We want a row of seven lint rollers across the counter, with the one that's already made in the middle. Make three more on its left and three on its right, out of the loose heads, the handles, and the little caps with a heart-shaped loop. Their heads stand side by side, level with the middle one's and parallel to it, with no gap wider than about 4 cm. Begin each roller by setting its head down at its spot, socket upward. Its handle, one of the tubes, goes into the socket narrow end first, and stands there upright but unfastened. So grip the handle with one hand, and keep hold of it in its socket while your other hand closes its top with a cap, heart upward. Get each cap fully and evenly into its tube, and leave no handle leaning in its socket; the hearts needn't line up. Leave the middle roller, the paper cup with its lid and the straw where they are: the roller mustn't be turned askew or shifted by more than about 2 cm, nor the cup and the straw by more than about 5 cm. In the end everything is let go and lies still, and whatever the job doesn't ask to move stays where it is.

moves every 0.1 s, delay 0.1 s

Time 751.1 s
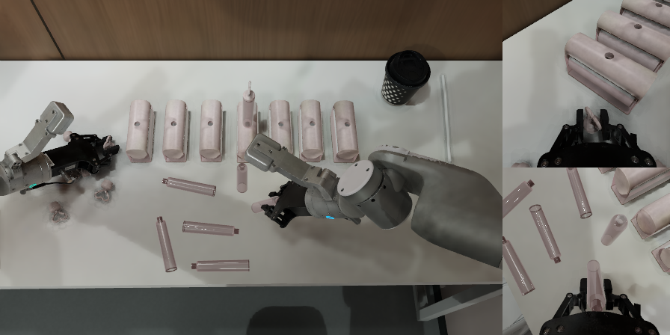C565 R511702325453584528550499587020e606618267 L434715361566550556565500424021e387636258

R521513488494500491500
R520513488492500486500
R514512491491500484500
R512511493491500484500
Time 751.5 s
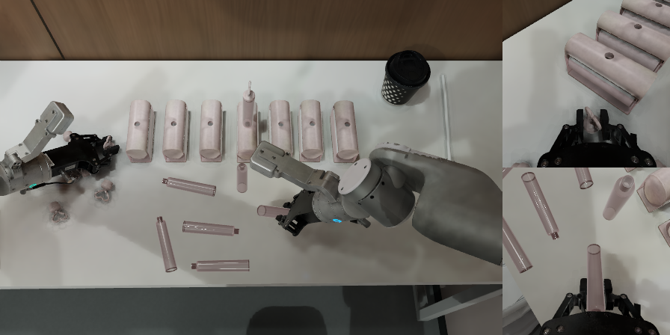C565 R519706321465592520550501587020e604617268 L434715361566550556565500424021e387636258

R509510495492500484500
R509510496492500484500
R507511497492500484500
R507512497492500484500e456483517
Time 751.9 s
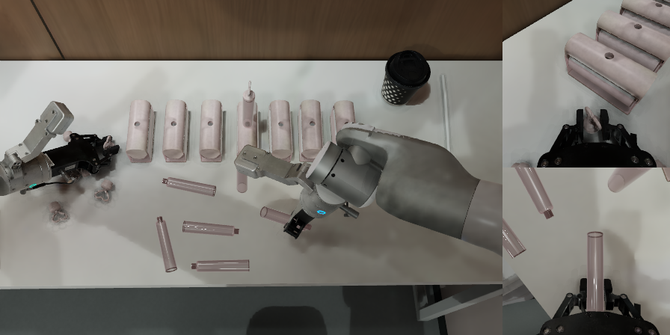C565 R522709318487599507550501586020e592613275 L434715361566550556565500424021e387636258

R506513497492500485500e454482515
R507511499493499485500
R507511499494500488500
R504512498495500491500
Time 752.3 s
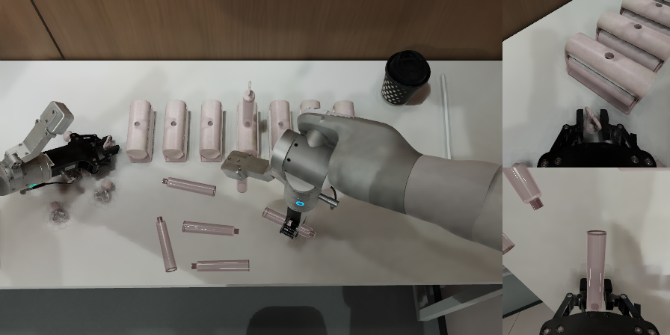C565 R524713318507600496550500587020e577608281 L434715361566550556565500424021e387636258

R504500498497500496490e480485501 L501487500
R504486501500500500490e492475496 L502473500
R507480514504500505490 L506464501500500500490
R506485518505501510490 L511463501499501501490
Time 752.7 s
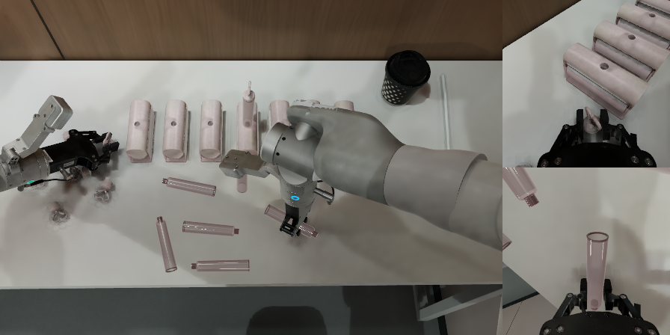C565 R525711318510599493550501587019e571604281 L435709361566551556565499424021e385633257

R508488519505502511490 L515463501
R505492511503501506490e512491495 L508475502
R504493511503500506490e511493495 L514481501499500500490
R505492514504500509490 L522481500498500501490
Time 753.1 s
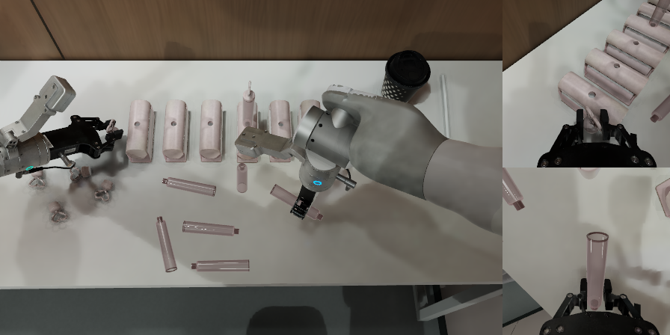C565 R527707325497600500551501586019e579600278 L440698361566552554564498423021e383627255

R509490519505502511490 L530474500499502500490
R506494511503501507490 L520482501
R506495510503501507490 L521484501500501500490
R505493513504500509490 L528484499499501501490
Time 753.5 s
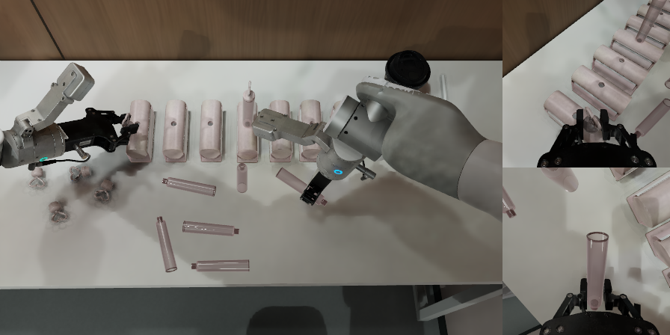C565 R529703332483598507551502586019e587600275 L449692360565555552564497423021e383623256

R509491518505501510490e528512490 L536479499499502501490
R506495511504501507490e521513493 L524485500
R504499508503502508490 L523486499500501500490e503501504
R504498510503500509490 L528486499498500501490e504501506
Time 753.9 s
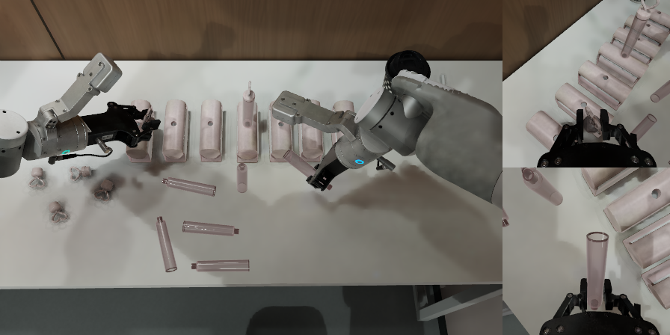C565 R532699338472595516552501585019e595603272 L460686359565557551563497422021e385621258

R508496513504501510490 L537483497
R507500508503501507490e515512493 L525488498500502500490
R507500507502501507490e515513493 L524489499500502501490
R505498509503501509490 L529488499499501501490
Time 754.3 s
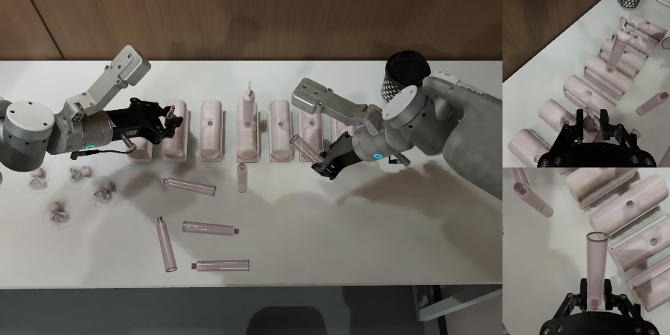C565 R534696343461590521552502585019e601606268 L470682358564559549563496422021e387621261

R510497513504501510490 L538484497499502501490
R507500507502501507490 L524489499
R508501507503501506490 L525489500
R506499510505501509490 L529489500499500501490
